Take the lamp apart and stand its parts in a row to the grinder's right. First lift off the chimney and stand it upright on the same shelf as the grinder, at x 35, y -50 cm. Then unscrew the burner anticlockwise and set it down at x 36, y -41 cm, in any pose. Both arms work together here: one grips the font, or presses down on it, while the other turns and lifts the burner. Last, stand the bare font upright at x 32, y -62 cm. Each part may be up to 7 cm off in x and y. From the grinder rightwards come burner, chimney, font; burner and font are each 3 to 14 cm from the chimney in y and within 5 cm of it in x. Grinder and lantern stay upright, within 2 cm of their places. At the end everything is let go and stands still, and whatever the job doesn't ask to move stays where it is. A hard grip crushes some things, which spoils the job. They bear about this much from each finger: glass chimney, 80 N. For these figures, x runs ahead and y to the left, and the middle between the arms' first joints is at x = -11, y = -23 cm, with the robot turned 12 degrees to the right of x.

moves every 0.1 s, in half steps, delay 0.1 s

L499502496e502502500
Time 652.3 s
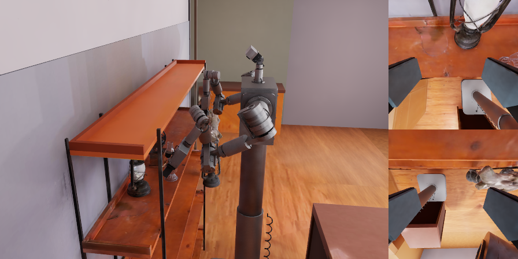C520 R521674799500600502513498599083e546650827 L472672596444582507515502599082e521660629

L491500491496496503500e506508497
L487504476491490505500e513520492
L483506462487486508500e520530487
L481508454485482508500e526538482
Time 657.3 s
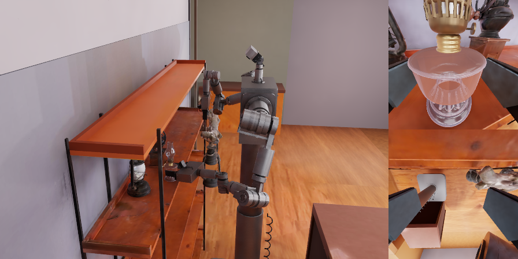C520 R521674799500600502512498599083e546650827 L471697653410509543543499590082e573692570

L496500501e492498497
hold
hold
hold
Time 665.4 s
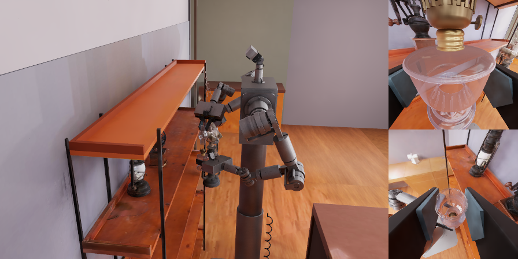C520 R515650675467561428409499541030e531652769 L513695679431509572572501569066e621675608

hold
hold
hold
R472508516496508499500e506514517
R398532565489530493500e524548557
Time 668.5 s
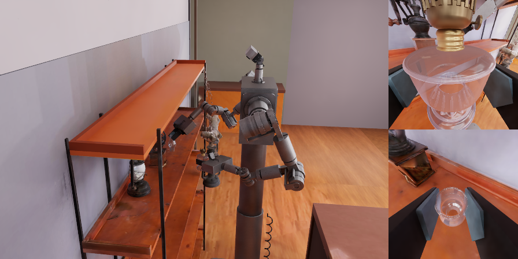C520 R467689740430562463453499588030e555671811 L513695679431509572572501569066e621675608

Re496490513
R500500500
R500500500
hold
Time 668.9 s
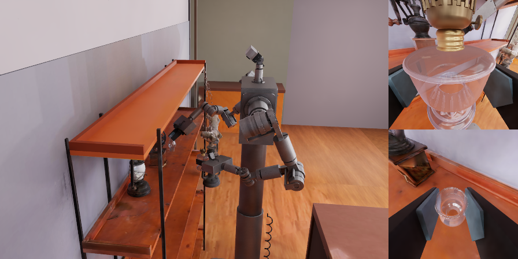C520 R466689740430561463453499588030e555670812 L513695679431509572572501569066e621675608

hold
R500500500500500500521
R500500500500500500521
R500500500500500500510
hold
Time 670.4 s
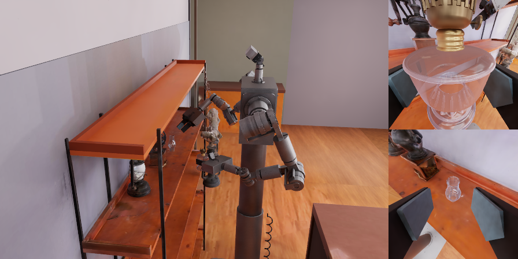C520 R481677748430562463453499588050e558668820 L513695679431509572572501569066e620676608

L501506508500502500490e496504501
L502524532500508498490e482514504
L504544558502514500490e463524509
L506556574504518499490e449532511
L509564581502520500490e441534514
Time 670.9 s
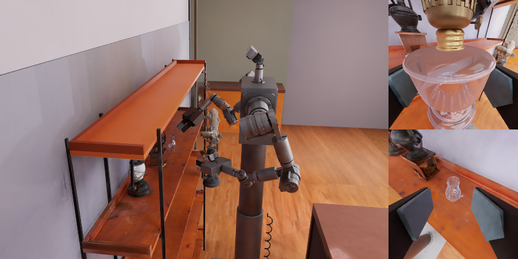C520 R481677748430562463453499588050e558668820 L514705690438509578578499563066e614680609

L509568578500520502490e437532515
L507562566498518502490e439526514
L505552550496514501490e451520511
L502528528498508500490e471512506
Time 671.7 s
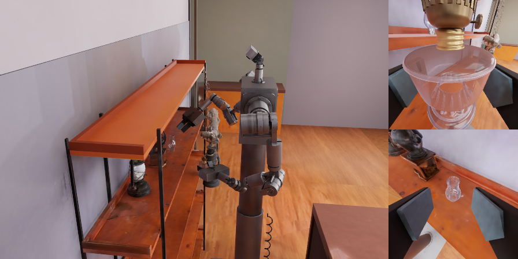C520 R481677748430562463453499588050e558668820 L516719705450510586586500551066e601686612

hold
R500502498498500498500e498500498
R501508490495504493500e491500493
R503516479492506487500e481500482
R504522467489508481500e476500473
R506530459486512474500e469498466
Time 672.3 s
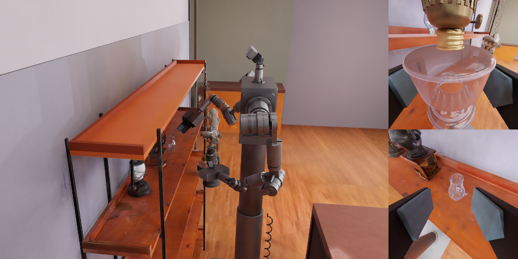C520 R481681744435566463458509590050e555667817 L516719705450510586586500551066e601686612

R511532450484514470500e464496461
R514534442483518466500e459492453
R519534437485520462500e456490446
R525532434489520461500e455486440
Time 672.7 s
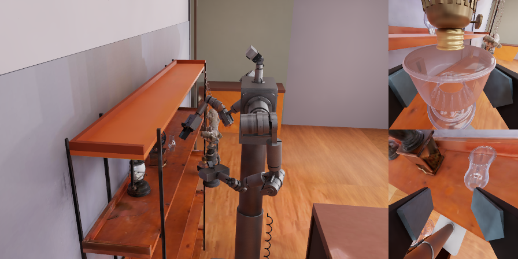C520 R484689733449577463476529593050e547666807 L516719705450510586586500551066e601686612

R531530433491524461500e455482436
R537526434494526458500e456478433
R542522436498526460500e458474429
R546516437501528464500e462472429
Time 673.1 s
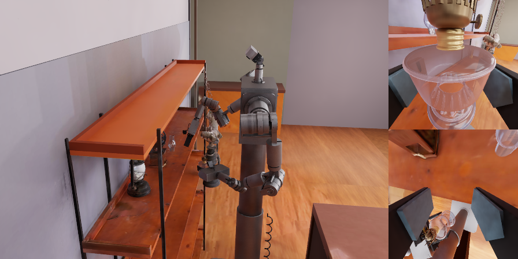C520 R491695721465588467501536593050e540662795 L516719705450510586586500551066e601686612

R549512445505528465500e468470428
R550506453507528467500e472468429
R550502457510528470500e476466431
R550498465515526474500e481466434
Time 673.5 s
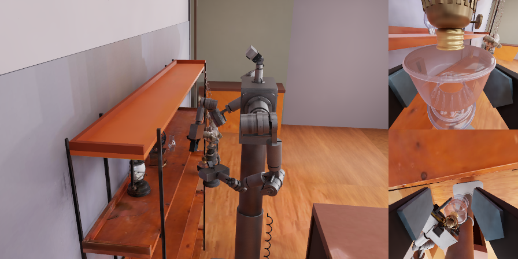C520 R503698710485597479535525590050e532655779 L516719705450510586586500551066e601686612

R546494471515526480500e486466439
R543492476516524484500e488468445
R538492483514522486500e493472450
R532490485513518490500e496476458
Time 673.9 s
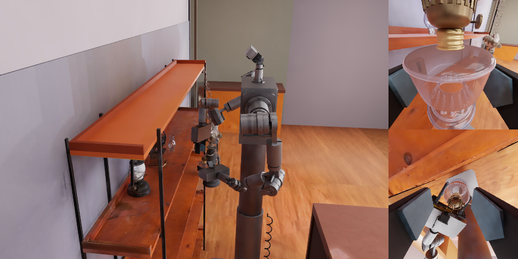C520 R512697706495599491552510585050e530649768 L516719705450510586586500551066e601686612

R527492490511514492500e497480466
R519494493507510495500e499486476
R511496494506506497500e500492486
R506498497e501496492
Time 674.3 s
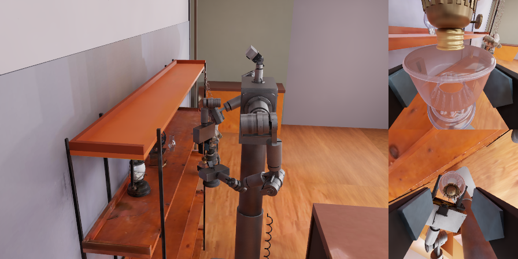C520 R517695704499600500561501579050e529646762 L516719705450510586586500551066e601686612

hold
hold
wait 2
R499526496e506512503
R497572490e517534504
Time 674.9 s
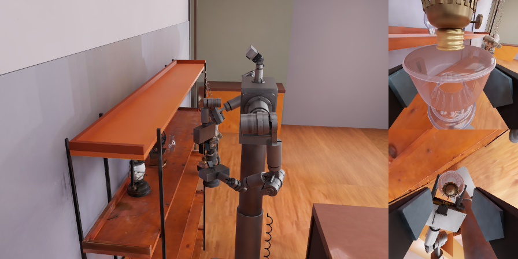C520 R517696704499600500561500579050e530646761 L516719705450510586586500551066e601686612

R501580494e519538503
R504540499e511520505
R502508502
hold
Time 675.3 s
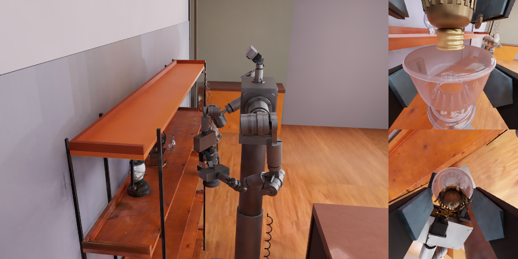C520 R517707703500600500561500579050e532651761 L516719705450510586586500551066e601686612

hold
hold
R500500500500500500460
R500500500500500500460
R500500500500500500465
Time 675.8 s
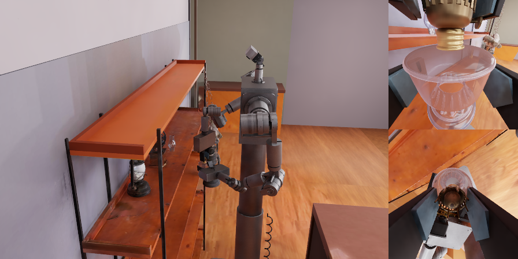C520 R517707703500600500561500579028e532651761 L516719705449510586586500551066e601686612

R500500500500500500473
R500500498500500500473
R500500500500500500473
R500500500500452500490
R500500500500406500490
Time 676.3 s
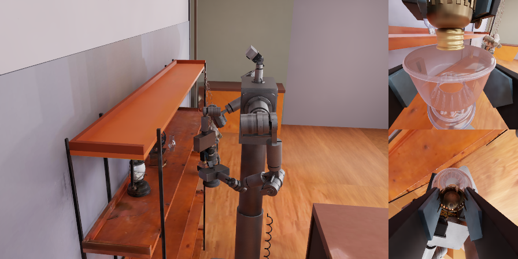C520 R517707703500600500548500588028e531649762 L516719705449510586586500551066e601686612

R498498500500396502490
R498498500500396502490
R498498502500398500490e496496503
R498498502500398500490e500502500
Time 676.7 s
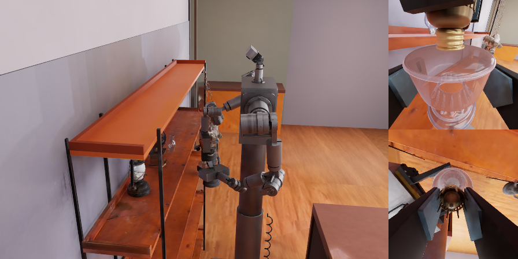C520 R517707703500600500468500595028e529645763 L515719705449510586586500551066e601686612

R500498500500396500490
R498498500500396502490
R498490500500442502490
R500482500500490500490e507512491
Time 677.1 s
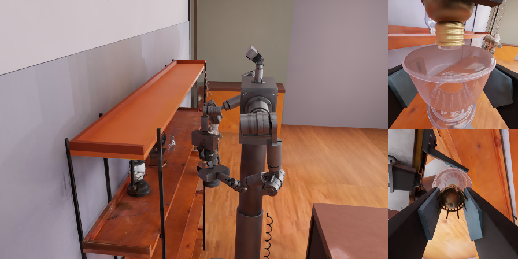C520 R517706703500600500418500557028e528644764 L516719705449510586586500551066e601686612

R500488498e511518490
R502498498
hold
hold
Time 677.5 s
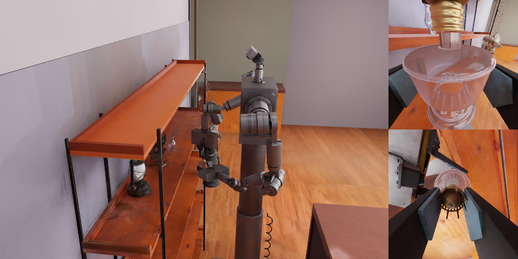C520 R517704703499600500417500556028e529645763 L516719705449510586586500551066e601686612

R502480498
R502460498
R500472498
R498492500e503506495
Re505510495
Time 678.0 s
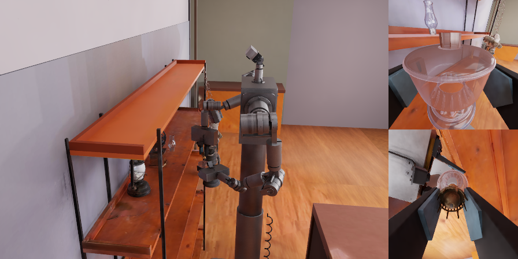C520 R517699703499600500417500556028e528643763 L516719705449510586586500551066e601686612

hold
hold
hold
R482502501499506504490e500504502
R430506508494520513490e500510514
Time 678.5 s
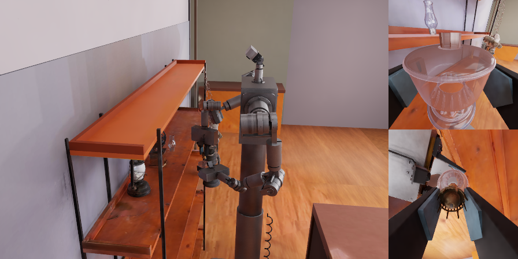C520 R515699702498600499418499557028e529644763 L516719705449510586586500551066e601686612

R374510526489536522490e502518530
R342512554490546530490e504524540
R339512579492546531490e504524542
R366512585498538527490e505522538
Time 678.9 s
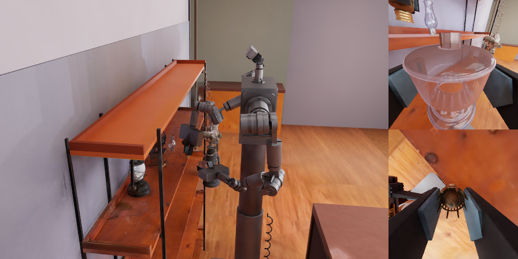C520 R484701712476597495440489579028e529648768 L516719705449510586586500551066e601686612

R420508564500524516490e503514522
R471504526501508504490e501506510
R495502505
hold
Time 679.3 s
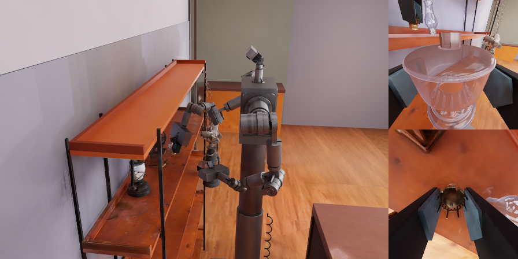C520 R474702721469595499450485585028e529650773 L516719705449510586586500551066e601686612

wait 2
R500502500
R500504500
R500504500
R500504500
R500504500
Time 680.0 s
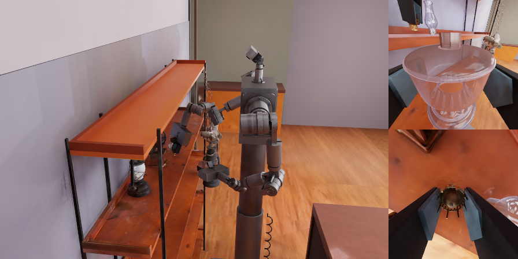C520 R474702720470595498449486585028e530650772 L516719705449510586586500551066e601686612

R500506500
R500506500
R500504500
R500506502
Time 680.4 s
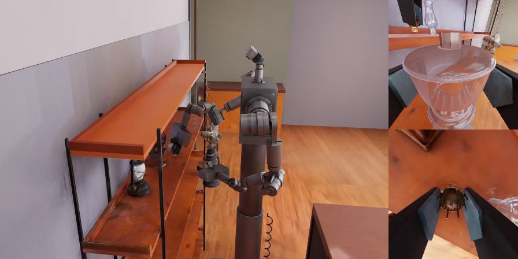C520 R474703720470595498449486585028e530650772 L516719705449510586586500551066e601686612

R500506500
R500506500
R500504500
R500504500
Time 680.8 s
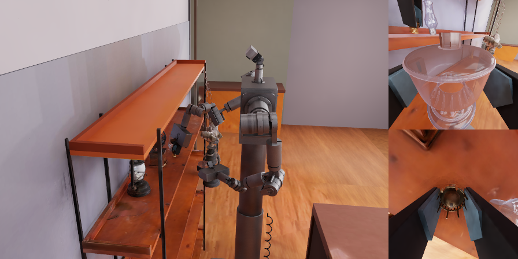C520 R474704720470595498449486585028e530651772 L516719705449510586586500551066e601686612

R500504500
R500506502
R500506500
R500506500
